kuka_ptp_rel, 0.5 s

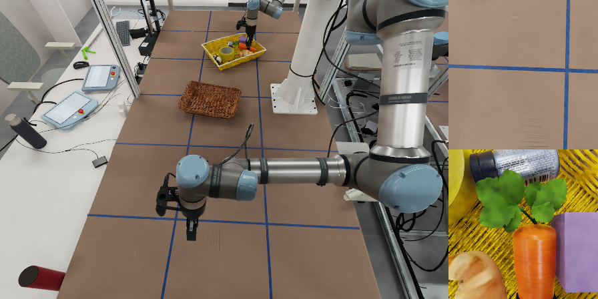R joints 25 -111 115 -51 106 90, 255 -500 42, 1 0 -100, -31 -95 -1, 30. L joints -93 -87 -91 -98 -131 -4, 492 879 239, 9 8 -99, 3 -100 -8, 88. Camera 374 1117 1003, 3 -58 -82, -100 -4 -1

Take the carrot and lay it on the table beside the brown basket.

R: PTP_REL {A1 3.98, A2 3.96, A3 11.09, A4 -13.79, A5 -0.18, A6 -13.68}
R: GRIP(0.3)
